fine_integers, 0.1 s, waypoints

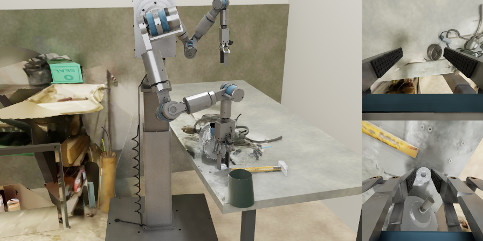R 278 -314 24, -1 1 -100, -90 -43 0, 36. L 411 401 324, 3 -2 -100, 2 -100 2, 93. Base. Camera -75 -1976 857, 9 93 -34, 100 -10 0
27752,-31355,2423,-26605,16700,143,3627,41082,40095,32382,31187,372,428,9254,0,0,0

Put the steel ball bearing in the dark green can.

27964,-36512,10631,-26614,16714,155,0,41088,40095,32379,31185,376,420,9254,-2,-2,2
